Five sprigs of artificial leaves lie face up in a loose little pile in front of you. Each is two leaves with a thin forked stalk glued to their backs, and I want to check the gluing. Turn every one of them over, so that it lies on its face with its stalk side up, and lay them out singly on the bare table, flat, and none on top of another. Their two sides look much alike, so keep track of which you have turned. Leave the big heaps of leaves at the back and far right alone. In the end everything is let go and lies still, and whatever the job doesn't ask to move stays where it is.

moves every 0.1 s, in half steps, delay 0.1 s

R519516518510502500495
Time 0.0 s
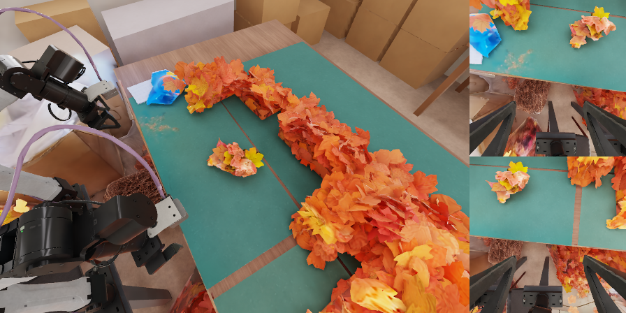C557 R461632284540587530557502418090 L400634373539588527560498420090

R535532538523506499495
R545542550531508498493
R553540560539508500493
R562530566546508497493
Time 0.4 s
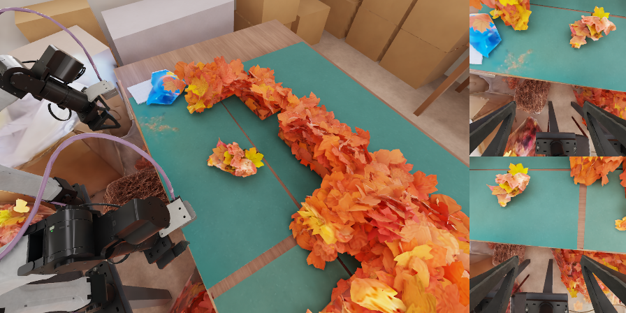C557 R464639287539585535555509417082 L400634373539588527560498420090

R560522564544508497493
R559526568545506501493
R561526570546504504493
R554522564544504505493
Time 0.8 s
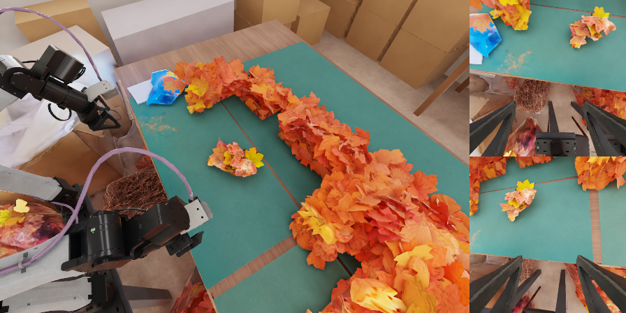C557 R474647297539578549550527418070 L400634373539588527560498420090

R554524564545502509493
R555524567547502510493
R547518559541500509493
R547524561542498513493
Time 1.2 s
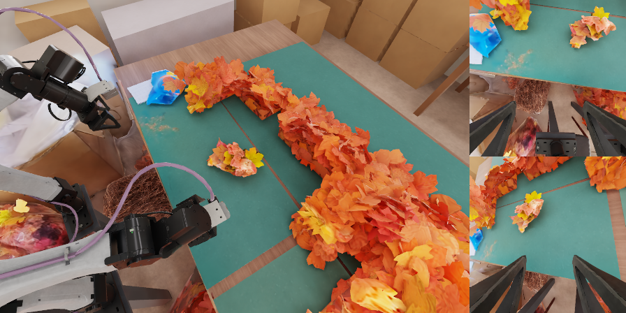C557 R482654304536570561546544423060 L400634373539588527560498420090

R548520563546498516493
R542516554540498514493
R541522556539496518493
R543522560540494523493
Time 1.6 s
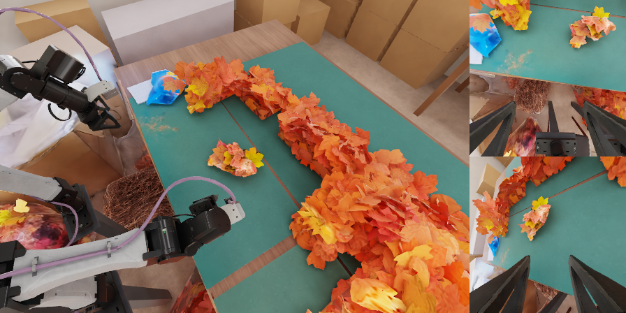C557 R488658311531563571541559430051 L400634373539588527560498420090

R536514551535494518500
R540512551536492522500
R547502557541492521500
R541492549534492515500
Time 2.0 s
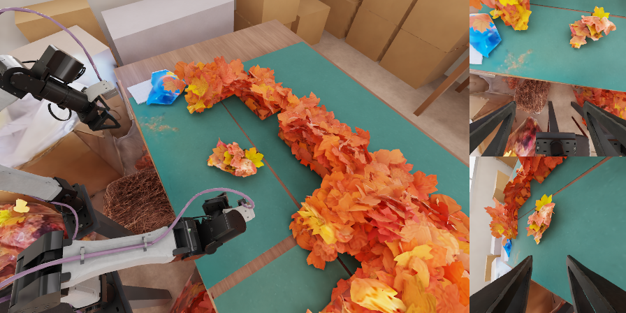C557 R495666319522554581531575441045 L400634373539588527560498420090

R538506551534490521500
R540508553535488528500
R535500546530490521500
R533510546529488527500
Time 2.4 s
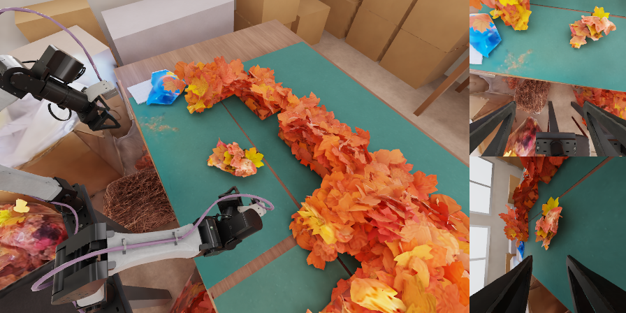C557 R502671325514545588522585453045 L400634373539588527560498420090

R533512548530486533500
R545518558533482538500
R543532560532480543500
R527542557528482543500
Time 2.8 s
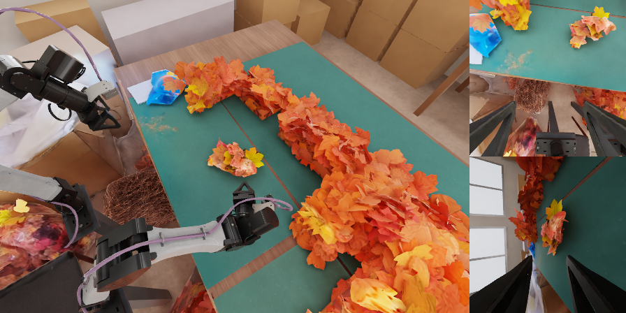C557 R509675331504537593511592463045 L400634373539588527560498420090

R516538552523482537500
R504530550520484531500
R497510542516486520500
R488508536512488511500
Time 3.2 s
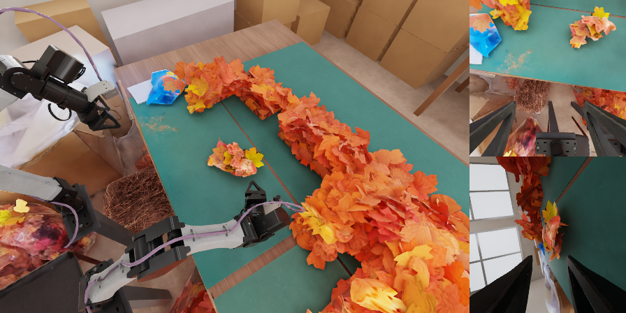C557 R514684337495528596495596471045 L400634373539588527560498420090

R488510530509490504500
R490514529508492502500
R490520527506492501500
R491520525506492501500
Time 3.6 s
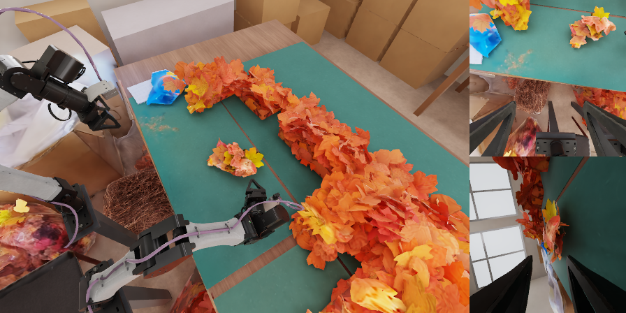C557 R514686340492526596493596474045 L400634373539588527560498420090

R491518525504492501500
R491514523504494501500
R491514523504494499500
R491512523504494499500
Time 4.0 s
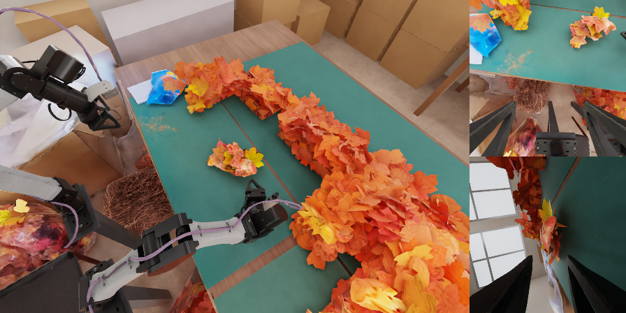C557 R514689342492525596492596474045 L400634373539588527560498420090

R492514519504494501500
R491512514504494503500
R491508512504494501500
R491504512504494501500
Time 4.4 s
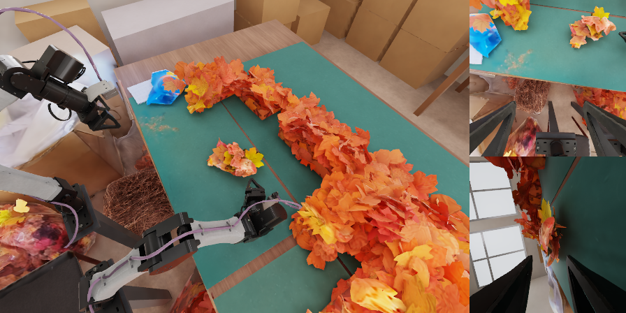C557 R514690343492525597492596475045 L400634373539588527560498420090

R491504512502494500500
R491504512502494500500
R492502509
R493500503
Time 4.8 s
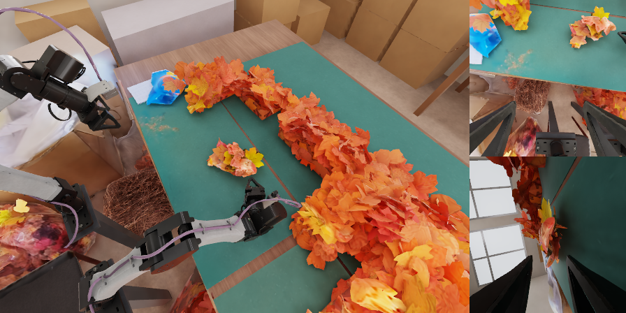C557 R513690344490524597493597475045 L400634373539588527560498420090

hold
hold
hold
hold
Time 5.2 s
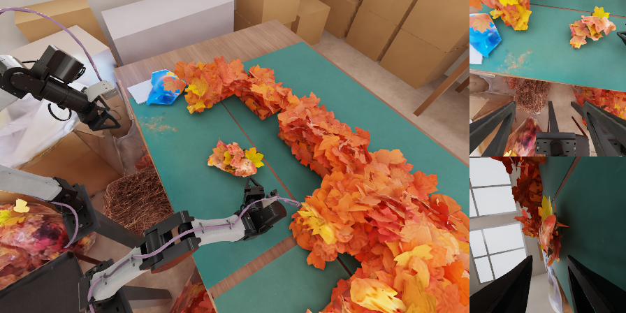C557 R512690344489523597493597476045 L400634373539588527560498420090

hold
R504500511500502498500
R505498524499504494500
R503498535499504494500
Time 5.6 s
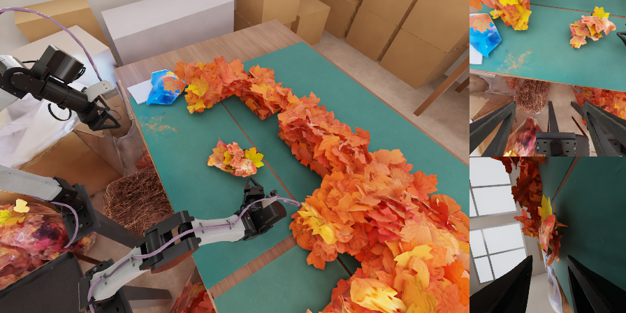C557 R512690345489523597493597476045 L400634373539588527560498420090

R501500545499504496500
R503500546498506498500
R506502540498508500500
R510502529498508500500
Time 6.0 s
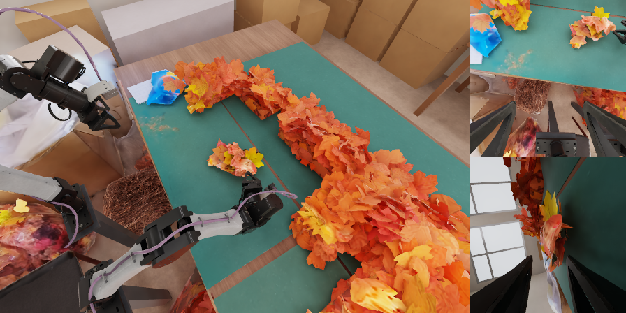C557 R510690352487523596495597476045 L400634373539588527560498420090

R514502523498508498500
R514500521498508498500
R510502519498508498500
R508502520498506500500
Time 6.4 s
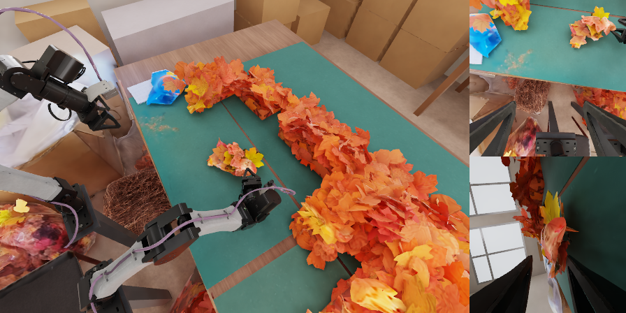C557 R510690354488523597494597476045 L400634373539588527560498420090

R508502520
R507502516498504502500
R503504513
R503504507498504502495
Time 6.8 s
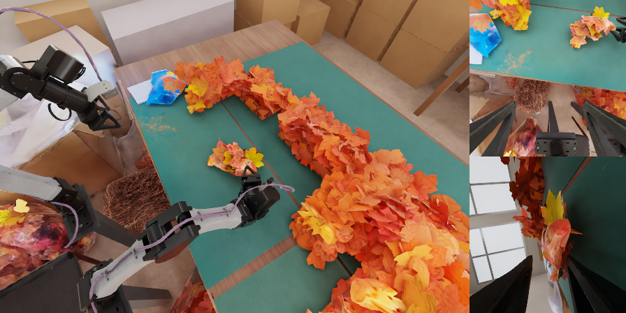C557 R510690357488523597495597476045 L400634373539588527560498420090

R503506505498504502495
R505506503498504502493
R505506503498506502493
R505504503498506502493
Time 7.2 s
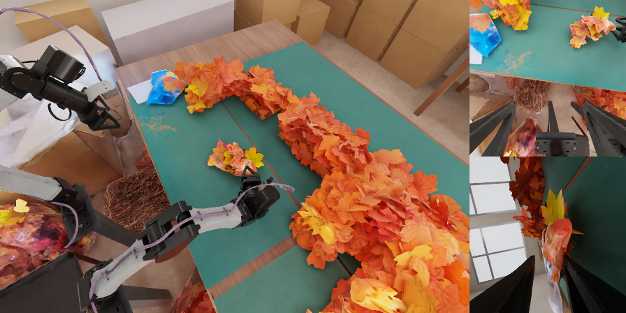C557 R510690357487523597494597476037 L400634373539588527560498420090

R505504503498504502493
R504504503498504500493
R504504503498504500493
R504502503500502500493
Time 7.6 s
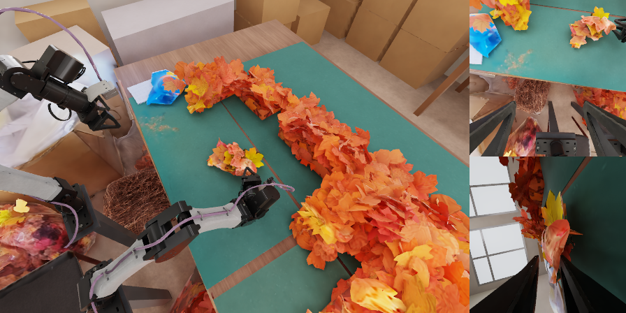C557 R511690357489524597493597476025 L400634373539588527560498420090

R502502500500502500493
R500502500500500500493
R500502500500500500493
R498502500500500500493
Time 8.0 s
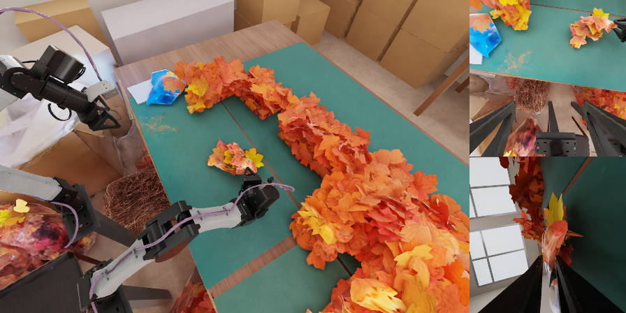C557 R511690357489524597493597476016 L400634373539588527560498420090

R498504500500500500494
R498502500500500500495
R498504500500500502495
R498504498500500502495
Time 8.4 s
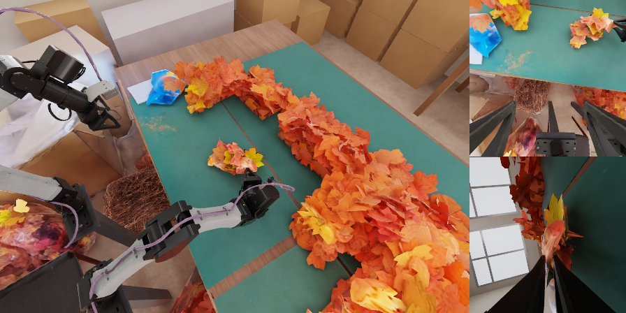C557 R511690358490523597494597476010 L400634373539588527560498420090

R496504497500500502495
R496504499500500502506
hold
hold
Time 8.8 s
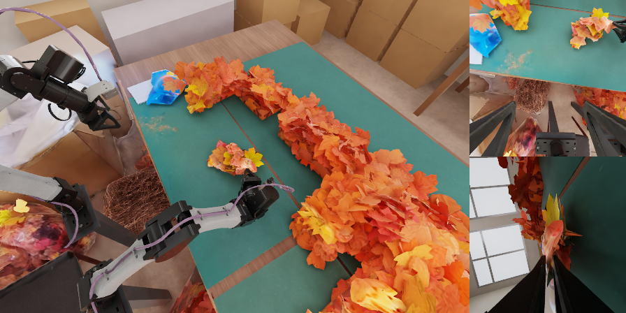C557 R511691357490524597493597476009 L400634373539588527560498420090

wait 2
R501476496
R502454492
R503422484
R505388477502500498500
R504380450506510493500
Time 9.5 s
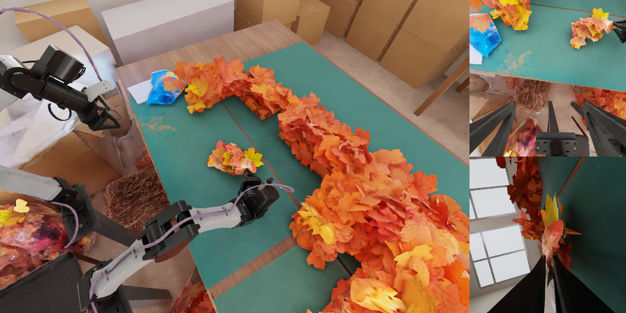C557 R510689357489525596489596474009 L400634373539588527560498420090

R505382427507516485500
R507402418508522483500
R520424412507528477500
R518444412505532477500
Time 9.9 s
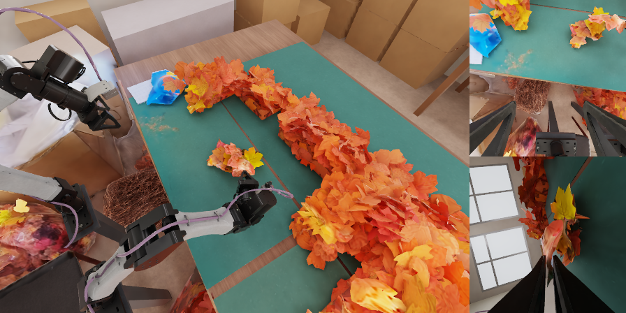C557 R508680346497525597489596475009 L400634373539588527560498420090

R515450411505532475500
R517446410504534472500
R522438406505534468500
R524436407505536466500
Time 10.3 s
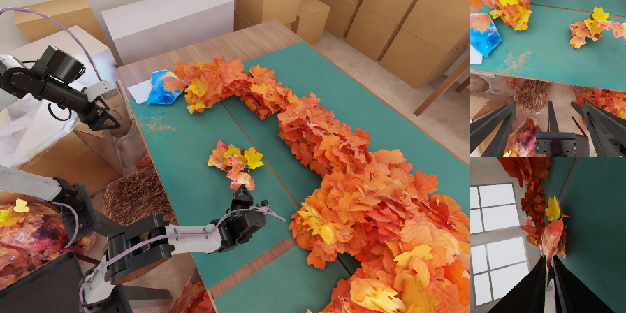C557 R506681334511526596488596475009 L400634373539588527560498420090

R522438406503536468500
R520442406501536467500
R520444406500534469500
R518446404498534469500
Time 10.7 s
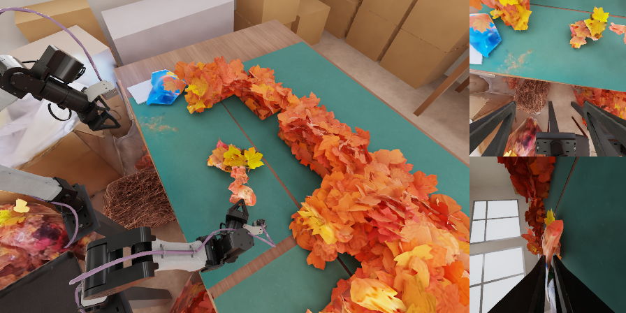C557 R505680318531526592491597475009 L400634373539588527560498420090

R519450402498536469500
R514452403496534471500
R514452403494534470500
R514452403492534470500
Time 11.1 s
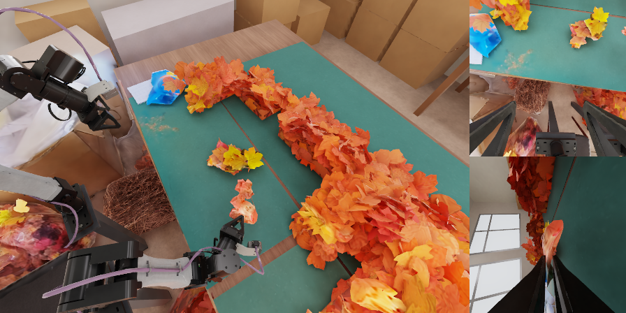C557 R505680305545526585492596475009 L400634373539588527560498420090

R513454407492532470500
R514456431493524474500
R514458442495522476500
R513458448495518476500
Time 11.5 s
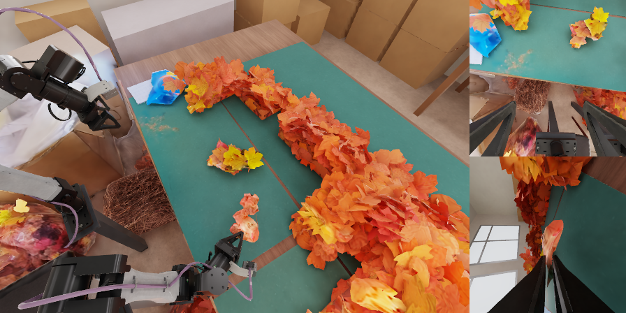C557 R505679292559526576494596472009 L400634373539588527560498420090

R509460449494518478500
R511460449494516478500
R511460457494514480500
R510460463494512480500
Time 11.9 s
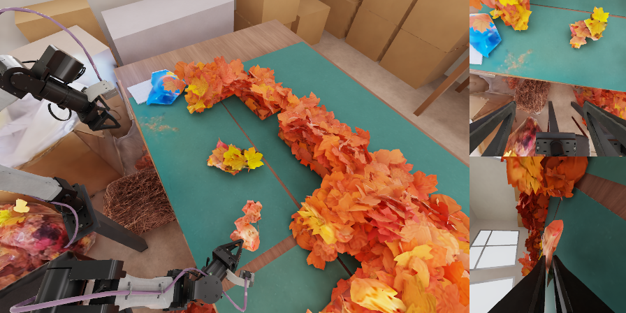C557 R505679287564525572495596471009 L400634373539588527560498420090

R509462467495512483500
R509462467495510483500
R509464467495510483500
R509464467495510483500
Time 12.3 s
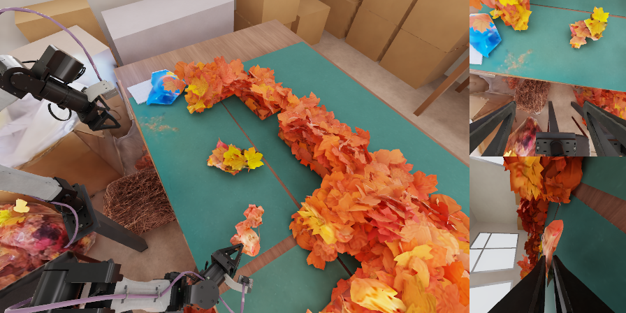C557 R505679284567525570495595470009 L400634373539588527560498420090

R507464475495508485500
R508462481495506485500
R509462486497506485500
R509466486497504487500
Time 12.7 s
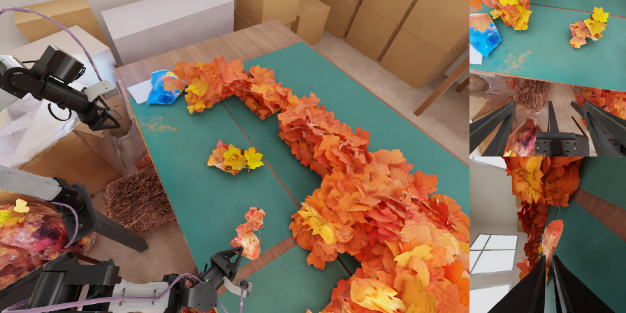C557 R505678282569525568496595470009 L400634373539588527560498420090

R507468485497504487500
R507468485497504487500
R506472489498504489500
R506482493497502493500
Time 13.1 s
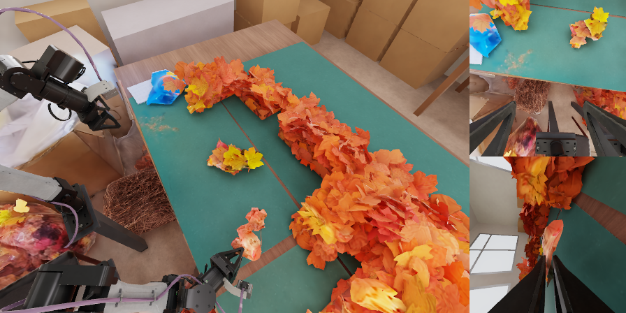C557 R505676281571523567499595469009 L400634373539588527560498420090

R503492496
hold
hold
hold
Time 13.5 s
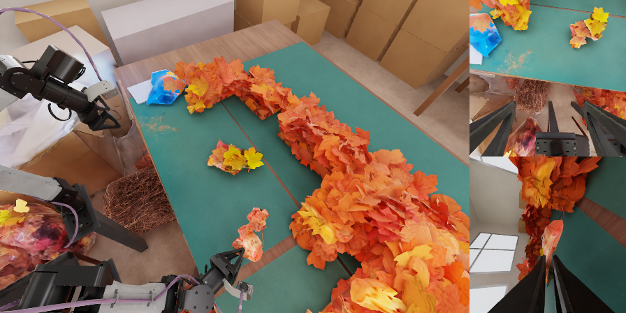C557 R505674280572521566501595468009 L400634373539588527560498420090

hold
hold
hold
hold
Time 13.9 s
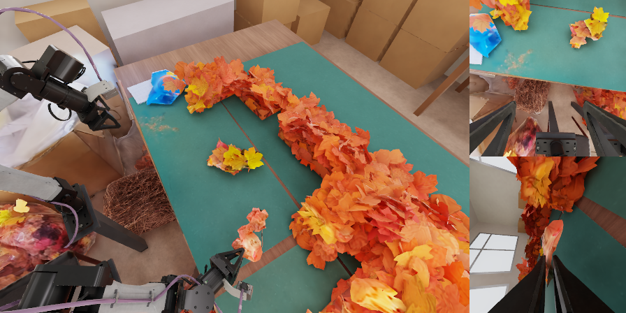C557 R505674280571522566500595468009 L400634373539588527560498420090

hold
hold
R502498500470492469500
R502498500439482440500
R502498500415474417500
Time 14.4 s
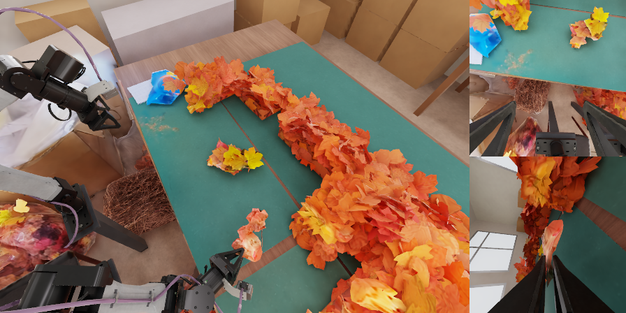C557 R505675280571522566506592462009 L400634373539588527560498420090

R502496500402470404500
R502496500395468396500
R502496500392468393500
R502498500390468393500
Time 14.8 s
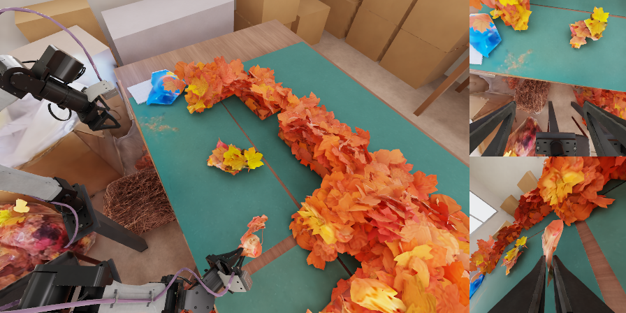C557 R505675280571521567552547429009 L400634373539588527560498420090

R502496500390466391500
R502496500390466391500
R502496500390466391500
R502496502390466393500
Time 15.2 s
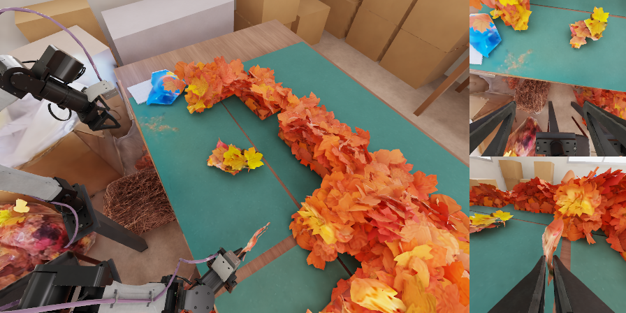C557 R505676280571521567570485431009 L400634373539588527560498420090

R502498502390466393500
R502498502390466393500
R500498502390466393500
R499528494412474414500
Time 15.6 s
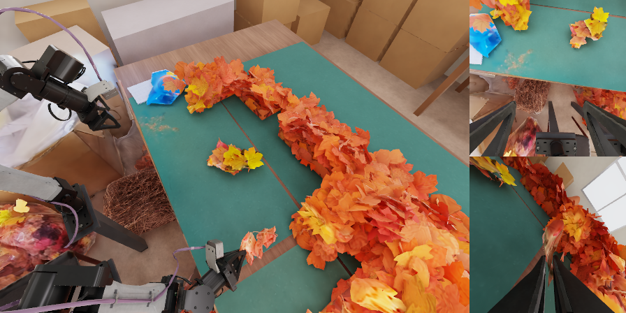C557 R505677279570521568554422468009 L400634373539588527560498420090

R501556486434484433500
R498574481456490456500
R492588482469494471500
R488570487479494475500
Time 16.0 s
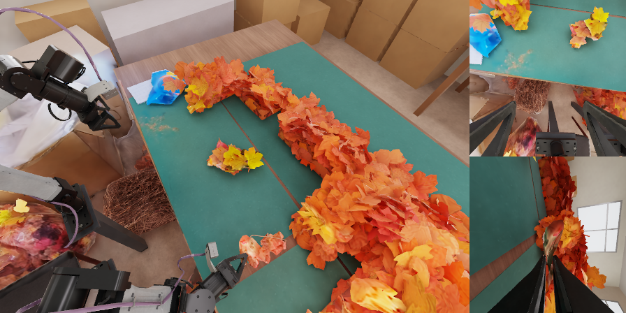C557 R507683276572521566526403502009 L400634373539588527560498420090

R489554492482494478500
R487548495487492483500
R484540499490492488500
R484538501493494492500
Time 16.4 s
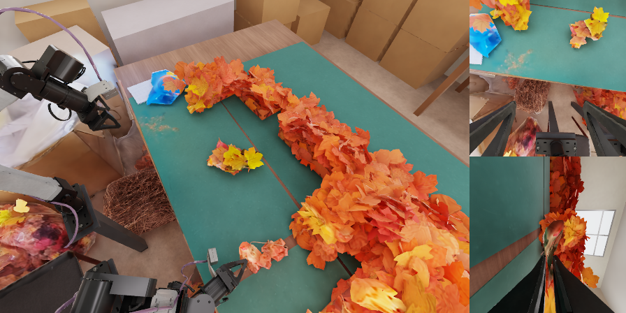C557 R508690273574519565514402512009 L400634373539588527560498420090

R485538505496494497500
R484538507500494502500
R484542509501494504500
R484542507503494505500
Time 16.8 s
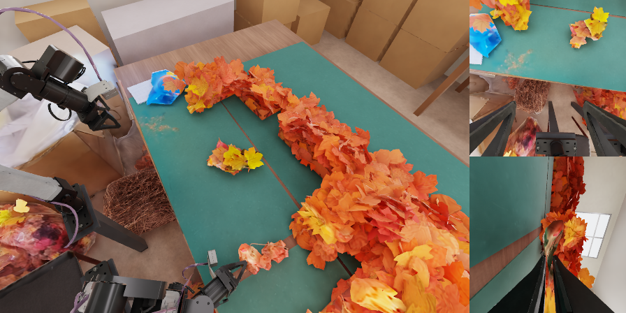C557 R508693272574517564509402516009 L400634373539588527560498420090

R486538507503496507500
R486530507505496507500
R488522508505496505500
R488522508505496507500
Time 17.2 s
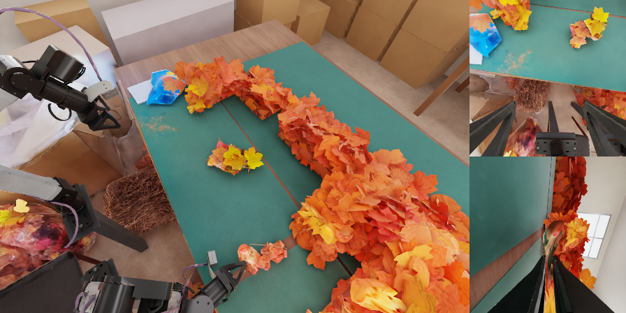C557 R508695272574517565508402516009 L400634373539588527560498420090

R486526507504496509500
R486526507504496509500
R486522507504496509500
R489514506505496507500
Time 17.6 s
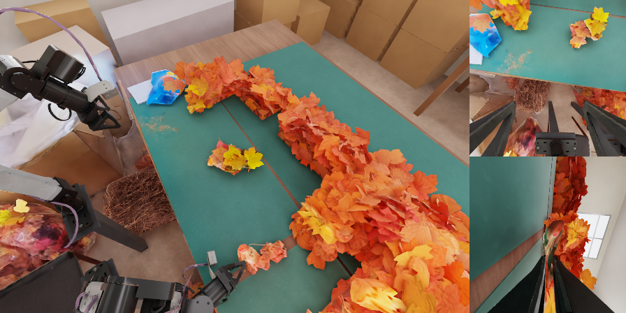C557 R507697272574517565509402516009 L400634373539588527560498420090

R493506505
R493504503
R496504501
R498504500
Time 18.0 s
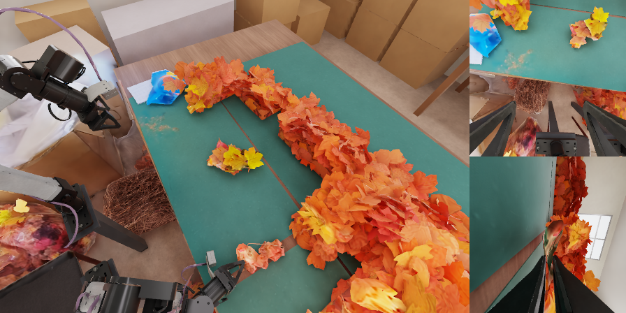C557 R506698273572518567511402514009 L400634373539588527560498420090

hold
hold
hold
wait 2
R500500500498500500540
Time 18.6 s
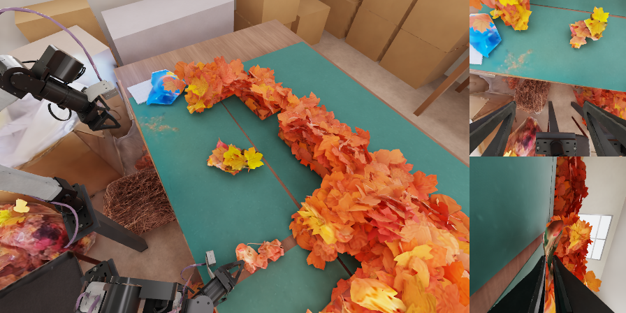C557 R506698273572518567512402514009 L400634373539588527560498420090

R500500500498500500540
R500500500498500500528
R500500500498500500507
hold
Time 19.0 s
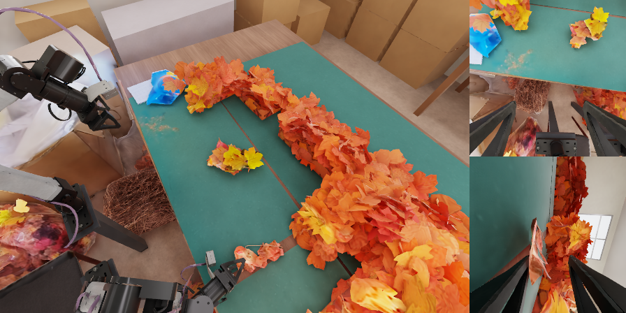C557 R506698273572518567511402514053 L400634373539588527560498420090

hold
hold
hold
R496490499502500502510
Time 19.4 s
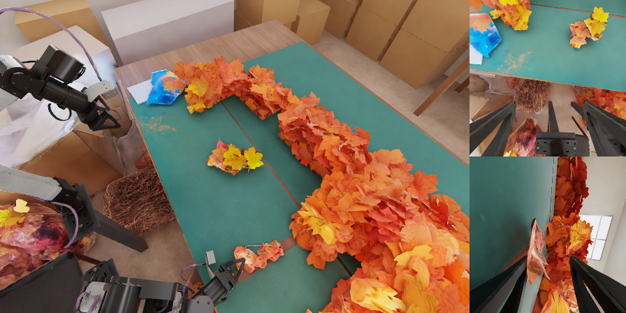C557 R506699273572518567512402515055 L400634373539588527560498420090

R492480500501498504510
R490470498502498498511
R493460494500496490507
R481470482500496490500
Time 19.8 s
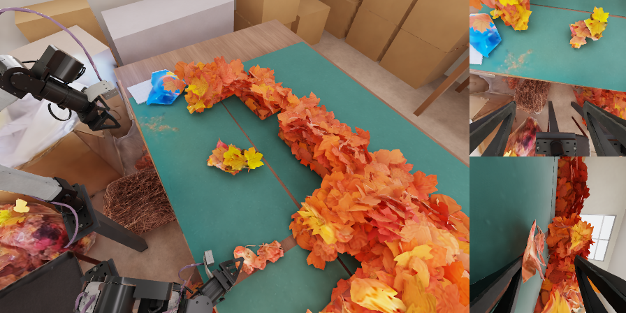C557 R504697273572520567514402514070 L400634373539588527560498420090

R467476471500496490500
R451480459501496494500
R444482456503496495500
R442484457503494496500
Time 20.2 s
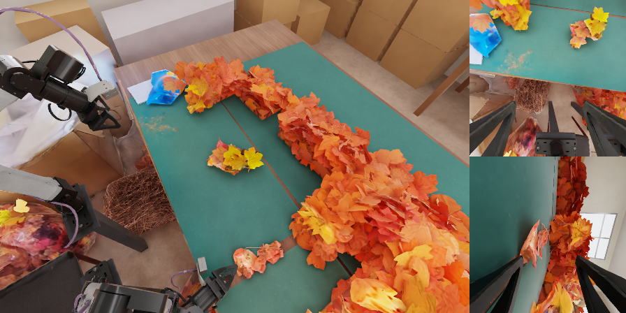C557 R498698267572521566516402513071 L400634373539588527560498420090

R449444459500494492500
R458402458495496487500
R474410476526504514500
R485452495562510548500
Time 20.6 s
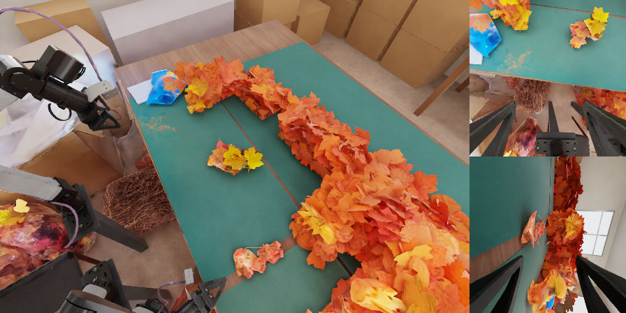C557 R491685257576516563510401513071 L400634373539588527560498420090

R488510510595514585500
R490522510610516601500
R492512509614520601500
R494506507616522602500
